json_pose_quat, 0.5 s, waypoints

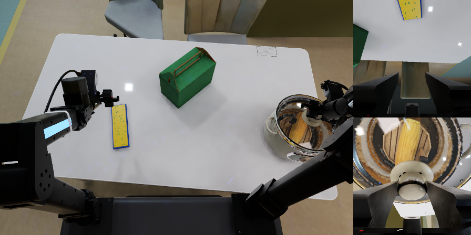R 284 -508 223, 24 -7 -97, 32 95 1, 43. L 394 256 239, 70 -3 -72, 4 100 -1, 49. Camera -3 -4 912, 40 -2 -92, -4 -100 0
{"right": {"position": [0.284, -0.508, 0.223], "rotation": [0.124, 0.162, 0.979, -0.015], "gripper": 0.043}, "left": {"position": [0.394, 0.256, 0.239], "rotation": [0.377, 0.017, 0.926, -0.011], "gripper": 0.049}}

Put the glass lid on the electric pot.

{"right": {"position": [0.281, -0.520, 0.220], "rotation": [0.143, 0.166, 0.976, -0.016], "gripper": 0.000}, "left": {"rotation": [0.376, 0.018, 0.926, -0.011], "gripper": 0.050}}
